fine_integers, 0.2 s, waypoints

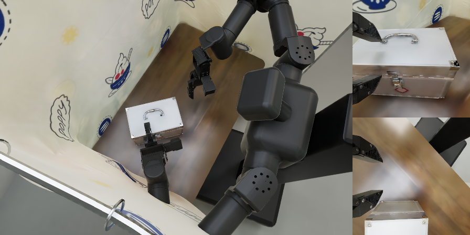R 291 -132 189, -12 18 -98, 79 62 2, 59. L 440 114 161, 43 -56 -71, -43 56 -70, 73. Camera 198 358 1292, 12 -30 -95, -92 -38 0
29074,-13235,18899,-12852,-26558,-1667,5914,43964,11434,16058,-8620,25569,-10541,7287

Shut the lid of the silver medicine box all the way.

29049,-13230,18891,-12908,-26498,-1599,6026,41608,14587,20409,-8788,26005,-9852,7221
